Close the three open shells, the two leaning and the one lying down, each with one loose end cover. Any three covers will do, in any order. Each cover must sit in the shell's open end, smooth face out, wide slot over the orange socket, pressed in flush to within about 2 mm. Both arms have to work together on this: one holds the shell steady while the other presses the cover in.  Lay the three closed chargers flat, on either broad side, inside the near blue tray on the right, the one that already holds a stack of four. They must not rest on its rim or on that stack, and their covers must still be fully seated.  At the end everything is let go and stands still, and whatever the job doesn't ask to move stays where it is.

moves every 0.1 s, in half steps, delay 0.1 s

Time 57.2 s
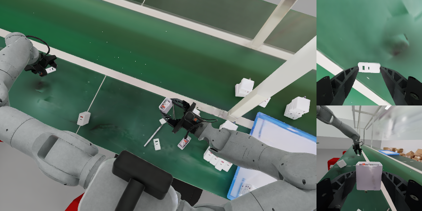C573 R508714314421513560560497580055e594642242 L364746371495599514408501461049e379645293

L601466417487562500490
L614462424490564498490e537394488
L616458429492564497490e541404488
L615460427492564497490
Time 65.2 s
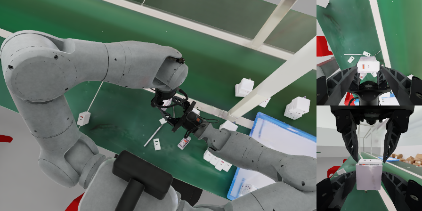C573 R507707314420499560560501580055e595646240 L508700315502600500562499579058e444590294

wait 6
L500498500
L500498500500500500495
L500498500500500500495
L500500500500500500492
L500500500500500500492
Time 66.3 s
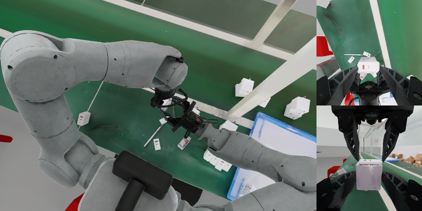C573 R507708314420499560560501580055e595646240 L507699315501600499562500579053e444590294

L500500500500500500492
L500500500500500500494
L500500500500500500495
L500500500500500500495
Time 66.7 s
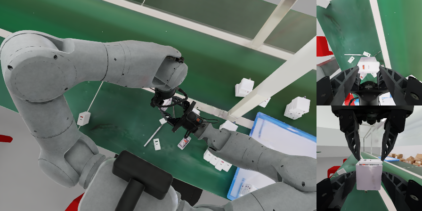C573 R507708314420499560560501580055e595646240 L507699315501600499562500579050e444590294

L500500500500500500506
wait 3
L502498499
hold
L504498494
L505498488
L506498490
L504500494
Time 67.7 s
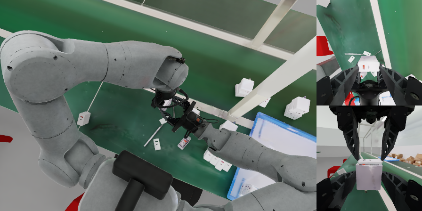C573 R507708314420499560560501580055e595646240 L508699314501600499562500579050e444590294

L503502496
L501504497
L501506497
L501508497
